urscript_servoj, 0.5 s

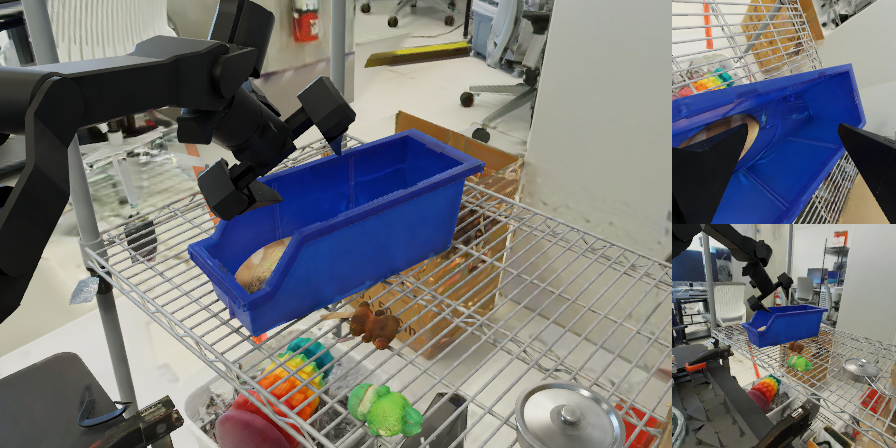R joints 33 135 122 -33 13 -45, 543 306 152, 69 18 -70, 71 -36 60, 86. Camera 150 -241 509, 53 66 -54, 78 -63 0
servoj([0.5772, 2.3601, 2.1337, -0.5833, 0.2263, -0.7848])
rq_move(1)

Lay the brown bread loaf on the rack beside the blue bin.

servoj([0.6455, 2.2636, 2.1549, -0.7752, 0.3230, -0.3760])
rq_move(4)
